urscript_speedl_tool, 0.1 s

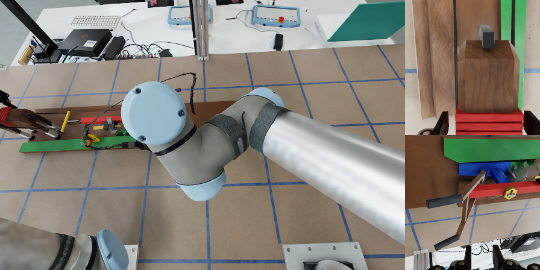R -155 410 290, -28 76 59, -96 -25 -14, 27. L -770 539 330, 0 100 0, 2 0 -100, 84. Camera 696, -4 91 41, 100 5 0

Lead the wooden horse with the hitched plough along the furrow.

speedl(in_tool([0.000, 0.000, 0.000, 0.00, 0.00, 0.00]), a=5) # right
rq_move(177) # right
speedl(in_tool([0.027, -0.001, -0.205, 0.00, 0.00, 0.00]), a=5) # left
rq_move(11) # left
